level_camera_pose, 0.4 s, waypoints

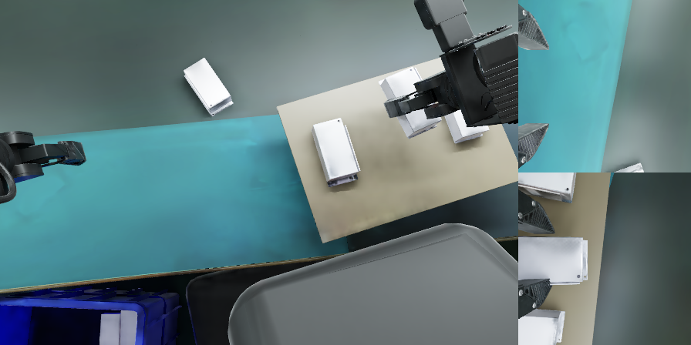R 247 677 251, -10 97 24, 91 -1 40, 52. L -309 629 131, -5 98 18, 96 0 28, 85. Camera 867, 0 98 19, 100 0 0
R562669313490597524591499540052 L423657283495598518596500528085

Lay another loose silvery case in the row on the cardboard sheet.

R571678308492597525596500529038 L423657283495598518596500528086
